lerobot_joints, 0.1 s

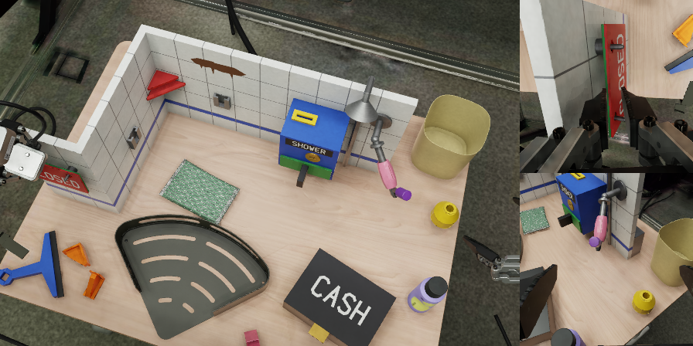R joints -67 30 27 116 43 -29 -36, 454 -143 252, 50 71 -50, 82 -57 0, 100. L joints 60 36 13 -108 -27 -10 30, 333 535 214, 29 0 -96, -96 -1 -29, 12. Camera 83 78 994, 41 14 -90, 32 -95 0
{"right_j1.pos": -67.1, "right_j2.pos": 29.8, "right_j3.pos": 26.6, "right_j4.pos": 116.3, "right_j5.pos": 42.9, "right_j6.pos": -28.7, "right_j7.pos": -36.0, "right_grip.pos": 100, "left_j1.pos": 60.0, "left_j2.pos": 36.3, "left_j3.pos": 12.5, "left_j4.pos": -107.6, "left_j5.pos": -26.8, "left_j6.pos": -9.9, "left_j7.pos": 29.6, "left_grip.pos": 12}

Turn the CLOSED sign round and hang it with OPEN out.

{"right_j1.pos": -67.1, "right_j2.pos": 29.8, "right_j3.pos": 26.6, "right_j4.pos": 116.3, "right_j5.pos": 42.9, "right_j6.pos": -28.7, "right_j7.pos": -36.0, "right_grip.pos": 100, "left_j1.pos": 61.3, "left_j2.pos": 34.5, "left_j3.pos": 11.5, "left_j4.pos": -106.9, "left_j5.pos": -25.9, "left_j6.pos": -8.8, "left_j7.pos": 28.9, "left_grip.pos": 11}
